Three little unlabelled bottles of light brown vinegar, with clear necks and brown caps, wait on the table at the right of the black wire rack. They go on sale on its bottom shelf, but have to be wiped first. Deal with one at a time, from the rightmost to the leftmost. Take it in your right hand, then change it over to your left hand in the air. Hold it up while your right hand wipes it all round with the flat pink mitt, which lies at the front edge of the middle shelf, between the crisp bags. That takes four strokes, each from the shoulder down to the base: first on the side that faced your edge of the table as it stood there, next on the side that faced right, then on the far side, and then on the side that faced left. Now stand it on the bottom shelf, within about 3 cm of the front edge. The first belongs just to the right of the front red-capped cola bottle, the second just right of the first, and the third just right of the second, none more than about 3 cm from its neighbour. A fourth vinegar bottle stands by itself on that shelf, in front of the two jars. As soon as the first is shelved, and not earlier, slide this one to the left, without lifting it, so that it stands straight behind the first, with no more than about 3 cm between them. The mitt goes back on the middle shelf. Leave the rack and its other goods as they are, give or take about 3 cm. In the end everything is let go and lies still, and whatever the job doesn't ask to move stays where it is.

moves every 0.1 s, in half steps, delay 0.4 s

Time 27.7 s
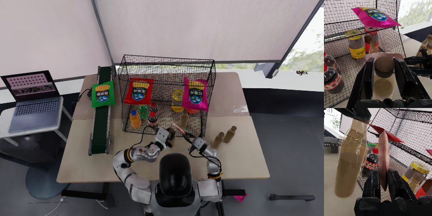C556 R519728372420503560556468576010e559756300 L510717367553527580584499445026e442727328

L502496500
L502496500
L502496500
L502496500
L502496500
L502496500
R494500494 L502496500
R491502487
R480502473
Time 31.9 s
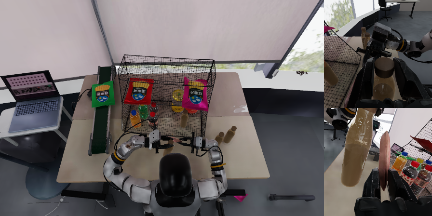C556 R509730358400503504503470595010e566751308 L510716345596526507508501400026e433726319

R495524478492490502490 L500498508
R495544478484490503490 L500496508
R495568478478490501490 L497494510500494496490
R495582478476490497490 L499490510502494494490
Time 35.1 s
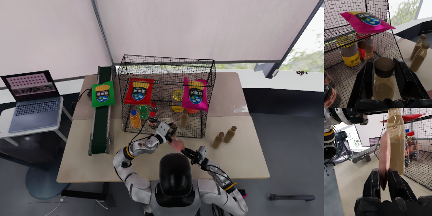C556 R514735354414499550548529583010e579740284 L514717373562526574577501436026e444727329

R481496517494506502490 L502502508500492500490
R485496513 L498500508500494500490
R489496509 L494498508502494502490
R491496510498504500490 L498498506502496500490
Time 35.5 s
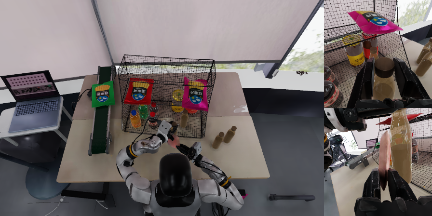C556 R509733358416500555551534579010e577744291 L514717376556526579582499442026e447727331

R491496512 L500498504502496500490
R491496512498504500490e499500520 L500498504500494500490
R491496512498504500490e501498520 L502500502
R498498508
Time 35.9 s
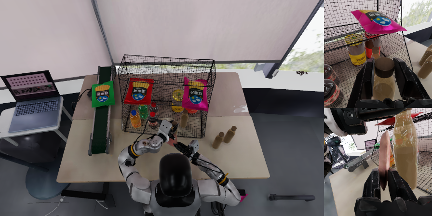C556 R507733360417500555552535578010e576745295 L514717378553526580583500445026e448728332

R500496506 L504500498
R502496504 L502500498
R502496504 L502500496
R504496504 L502500496
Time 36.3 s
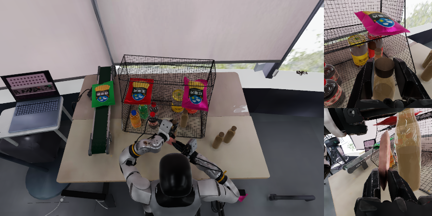C556 R505733361418501557553537576010e575745298 L514717379551526582585500447026e449728332

R504496504
R504496504 L502500496
R504496504 L502500496
R504496504 L502500496
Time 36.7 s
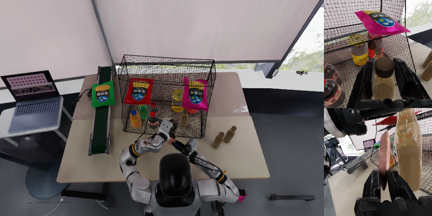C556 R505733361418501557553537576010e575745298 L514717379551526582585500447026e449728332

R504494502 L502500496
R504494502 L502500496
R504494502 L502500496
R502496502 L502500496
R502496502
R502496502
R502496502
R502496502
R502496502
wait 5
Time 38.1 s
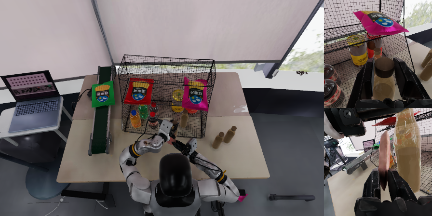C556 R505732362418501557554537576010e575745298 L514717378551526582585500447026e449728332

R504500506
R509500513
R520502527
R530502538
R532504540
R532506540
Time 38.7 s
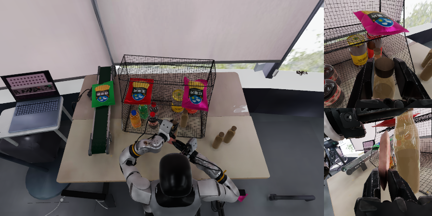C556 R506732363418500557554536576010e576745299 L514717378551526582585500447026e449728332

R528520536504508496490
R526532532508512492490
R524556527519514485490
R519578523525512479491
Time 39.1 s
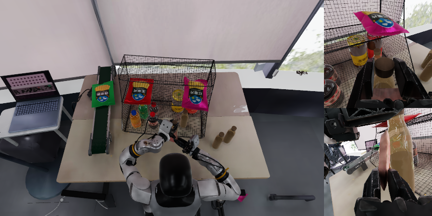C556 R508732365414499552548536580010e576744300 L514716379551526582585499447026e449728332

R519596521519512479491
R517606519509512480491 L500494502
R515604513503510486491 L500494502e510508503
R512596509503506490491 L498496500e510508503
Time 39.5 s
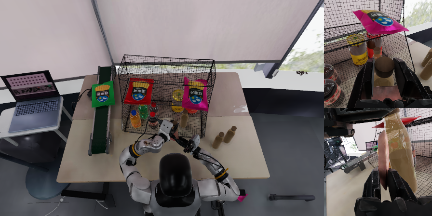C556 R509736367415495552550526583010e575746299 L514718378551527581585500447026e449728332

R502586496502504492491 L498498500
R493576484502502494491 L496502500
R478546459 L499500490
R465520438500496498491 L501500484500504500490
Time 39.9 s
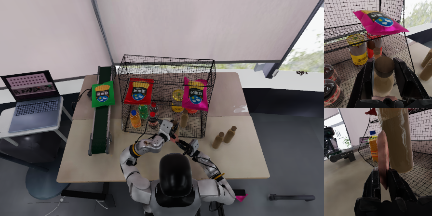C556 R511752370417499556555519581010e570750295 L515717378552526581584499446026e450728332

R466484430498484502491 L499500474500520500490
R472458434498474504491 L498500468500532500490
R485448447492468506491 L496498464502542500490
R493446456488466507491 L500496462502546498490
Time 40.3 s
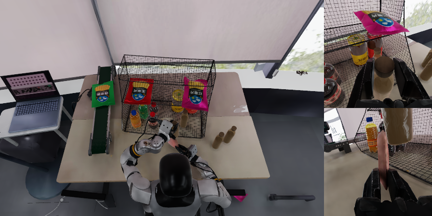C556 R510762365419502558558518580010e568751292 L514717377551526582585500447026e449729332

R500444464487466509491 L496494466502546498490
R502444466487466509491 L494494468502546498490
R502444470488466507491 L492494469500546498490
R504444470488466507491 L492496469500544498490
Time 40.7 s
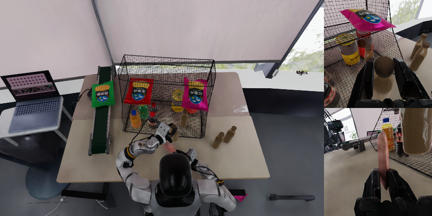C556 R507755356410502544544520588010e573747290 L514718370569527568570500429026e444729328

R504444472488468507491 L490496469500544498490
R506444472486468505491 L490494469500544496490
R505444478486468503491 L490494469500546496490
R507444484486468503491e512472537 L490496469500546498490
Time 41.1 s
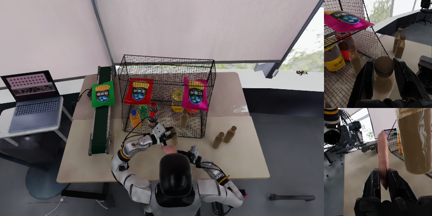C556 R507745350403502525524527593010e579741294 L512718363585527545547500412026e439728324

R505456510488474503491e499486548 L493502476498536500490
R508470535490482503491 L493500484498526498490
R507490552492492502491 L497498490498514498490
R507504552492498502491 L498498496500506498490
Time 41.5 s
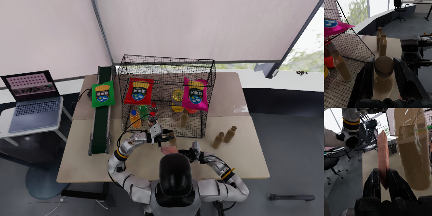C556 R507736346400501505505533594010e582735300 L510717356594526520521500402026e437727322

R506516538
R507524526500506498491 L502498492498506498490
R507550524516510497491 L503498488496508498490
R507574524530510496491 L503498488496508498490
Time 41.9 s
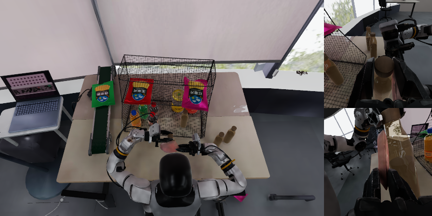C556 R506731351400498493493535593010e581735308 L509717355596526512513500401026e436726322

R509594525528510494491 L505496486496508498490
R509600523521510489491 L505494484496510496490
R509600521511510491491 L505494484496510496490
R507598516506510492491 L505494482496510496490
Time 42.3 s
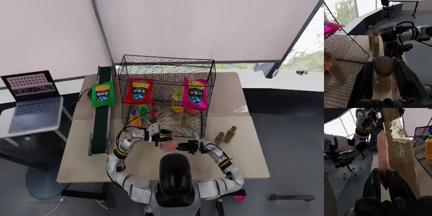C556 R506735352401495491490528596010e578738309 L509717356595527514514501401026e436726322

R505596512502508492491 L505494484498510496490
R504594508502508492491 L503494486496510496490
R487564485500508494491 L486496503496510496490
R470536460498506496491 L469496522496508498490
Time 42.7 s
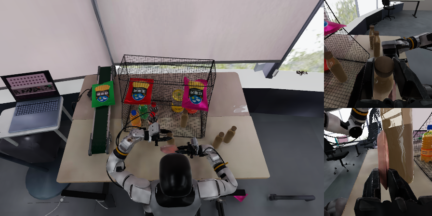C556 R506749353400497492492517598010e573745308 L509717356595527514515501401026e436726322

R480486473504512496491 L448498535498496498490
R494448494510516499491 L433498542500484500490
R503440520520522495491 L424498536500472498490
R502444532530524496491 L424494528500464496490
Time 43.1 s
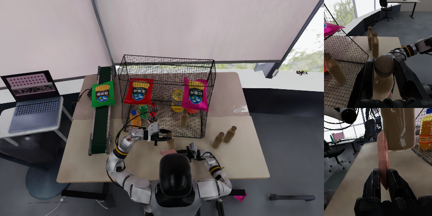C556 R505762352400499498498518598010e570748305 L507717356596526509509499400026e435725322

R500454536536524494491 L433490516500458496490
R500466534541522490491 L444482507504458496490
R500470534541520488491 L454484497502458496490e483512451
R500470536541520486491 L456484497504456496490e487516453
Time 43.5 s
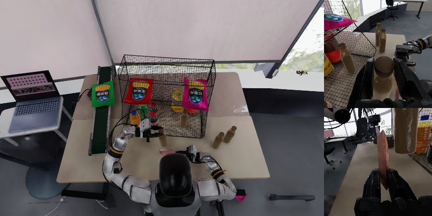C556 R505753353400501509509508599010e573747301 L494719364593527524525498403026e432724317

R498468536541520486491 L458484494504454496490
R498468536541520484491 L458486494504454498490
R500468538541520484491 L458488494502454498490
R500468538541520482491e493502514 L458486494502456498490
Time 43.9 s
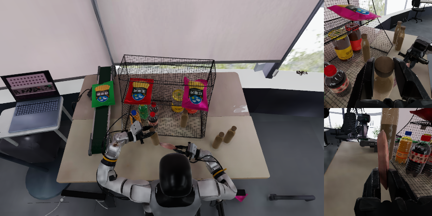C556 R505747360403504523522484596010e573747302 L485718366583527549551498414026e428725308

R500468536539522480491 L468490494502466498490
R500468538537522480491 L476494495502474498490
R502468538537522478491 L486496497500486498490
R502470540535522476491 L494500498
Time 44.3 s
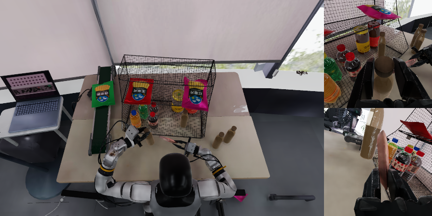C556 R505741366406506535530460587010e573746304 L477718366566527571573499432026e427728301

R502470538536522474491
R502468540536522474491
R502470538534522472491
R502472538532522472491
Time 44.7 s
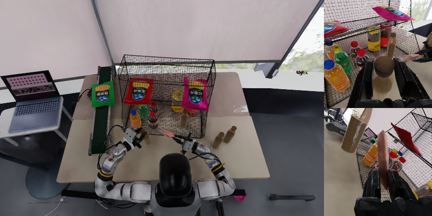C556 R505735372412508547533438571010e572746308 L475717366558526578580500440026e427729298

R504472540530522470491
R504472540530522470491
R504472540530522470491
R504472540530522468491
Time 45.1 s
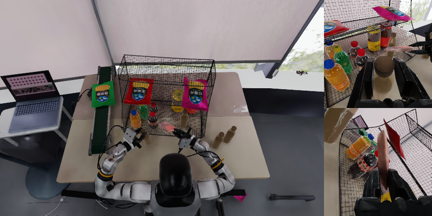C556 R505729378420510559529421553010e572743313 L475717366558526577580500440026e427729298

R506472540528522468491
R506476538524520469491
R506484528517516477491
R507486526515514479491
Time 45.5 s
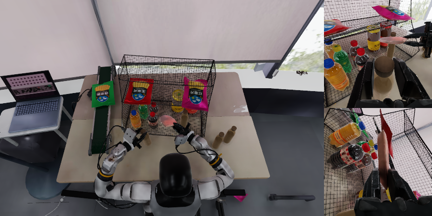C556 R504723384429512570519408535010e571740319 L475717366558526577580499440026e427729298

R509488525513512481491
R509486525511512483491
R509488523511512485491
R509488521509510486491
